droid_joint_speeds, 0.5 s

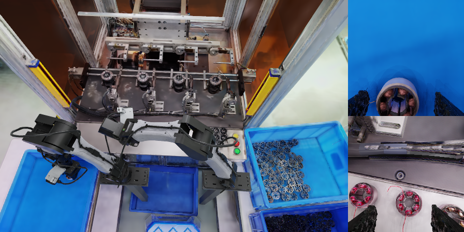R joints 76 122 93 -37 33 58, 210 225 199, 62 18 -77, 20 -98 -7, 53. L joints 76 117 46 -17 -22 -85, 12 513 31, -34 12 -93, 34 94 0, 63. Camera -196 6 1076, 47 1 -88, 4 -100 1

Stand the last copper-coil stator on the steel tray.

[0.01, -0.02, 0.00, -0.02, 0.01, 0.01, 0.42, 0.00, 0.00, 0.01, 0.01, 0.01, 0.01, 0.34]
